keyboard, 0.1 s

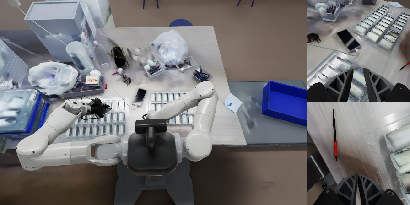R 3 1161 364, 0 100 0, 39 0 92, 0. L -318 1028 488, 63 69 36, 57 -8 -82, 18. Camera 1232, -1 89 46, 100 2 0

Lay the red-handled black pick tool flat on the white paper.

R> a4 f2 s1 z24
